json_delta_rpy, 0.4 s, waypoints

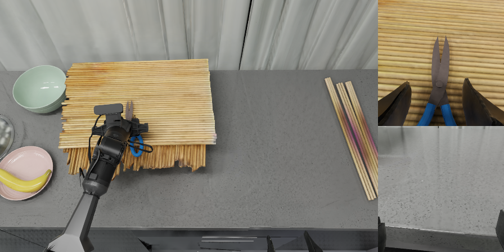R 172 -262 55, 96 11 -27, 11 -99 -1, 100. L 481 201 191, 75 4 -66, 4 -100 -1, 51. Camera 1 -8 1011, 49 2 -87, 0 -100 -3

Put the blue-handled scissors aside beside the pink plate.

{"left": {"position": {"x": 25.7, "y": -3.7, "z": -14.5}, "rotation": {"roll": -0.2, "pitch": -0.1, "yaw": -1.8}, "grip": 0.50}}
